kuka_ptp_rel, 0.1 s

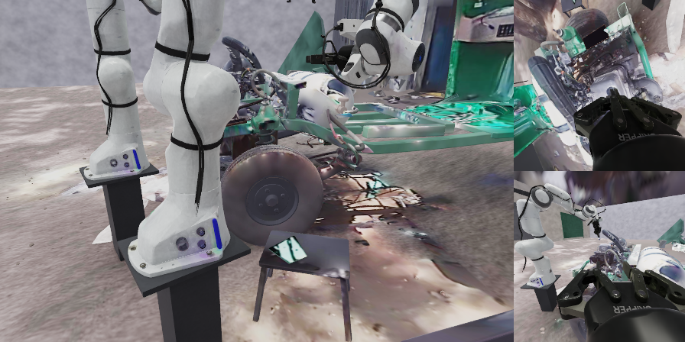R joints 5 10 -15 -121 83 81 47, 530 -105 737, -4 100 -2, 100 4 2, 55. L joints -12 0 56 -102 -26 97 8, 469 596 750, 25 -37 -90, -57 69 -44, 4. Camera -251 -892 761, 54 77 -35, 82 -57 0

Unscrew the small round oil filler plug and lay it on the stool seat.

R: PTP_REL {A1 0.03, A2 0.07, A3 -0.04, A4 0.09, A5 -0.02, A6 -0.10, A7 0.02}
R: GRIP(55.5)
L: PTP_REL {A1 0.53, A2 0.35, A3 0.75, A4 -0.26, A5 -2.32, A6 -2.03, A7 3.79}
L: GRIP(0.0)
